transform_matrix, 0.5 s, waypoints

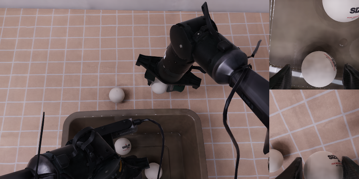R 378 -62 86, 5 18 -98, -29 -94 -18, 38. L 163 27 43, -4 -14 -99, 30 -95 12, 54. Camera 91 -8 709, 40 1 -92, 3 -100 0
right matrix: 0.955 -0.293 0.050 0.378 -0.297 -0.938 0.177 -0.062 -0.005 -0.184 -0.983 0.086; gripper: 0.038
left matrix: 0.953 0.301 -0.041 0.163 0.293 -0.946 -0.140 0.027 -0.081 0.121 -0.989 0.043; gripper: 0.054

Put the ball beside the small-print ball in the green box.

right matrix: 0.949 -0.305 0.078 0.382 -0.315 -0.933 0.174 -0.067 0.019 -0.190 -0.982 0.096; gripper: 0.034
left matrix: 0.954 0.294 -0.049 0.168 0.285 -0.949 -0.137 0.034 -0.087 0.117 -0.989 0.095; gripper: 0.062
